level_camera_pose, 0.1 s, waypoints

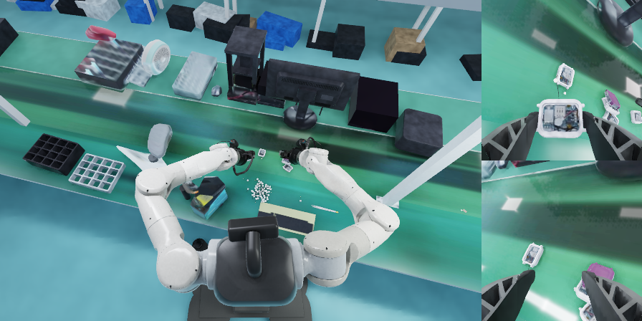R 192 1116 664, -39 71 58, 91 41 11, 51. L 15 1113 645, 49 75 44, 84 -54 -2, 44. Camera 1211, -2 87 49, 100 2 0
R548779416461571558591541511051 L504778411549575544584446498044

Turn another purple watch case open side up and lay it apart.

R550782418476586544595530492052 L501783410532581548593464499033
